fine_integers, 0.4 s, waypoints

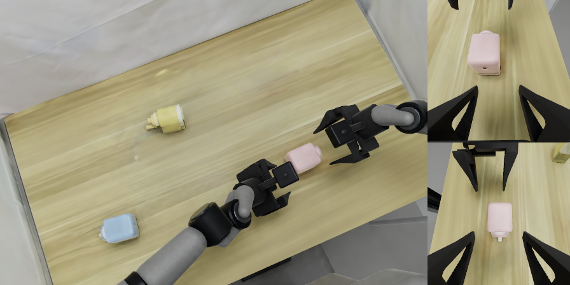R 278 -173 118, -1 63 -78, 100 3 1, 73. L 253 -55 64, 4 -74 -67, -100 -4 -1, 64. Camera 197 131 945, 22 -9 -97, -39 -92 0
27804,-17265,11783,-17964,-18551,-6426,7288,25291,-5491,6377,17620,-17013,8028,6429

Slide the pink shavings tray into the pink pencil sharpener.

27796,-18401,13456,-17997,-18501,-6429,7394,24959,-4797,7539,17666,-16914,7843,6539
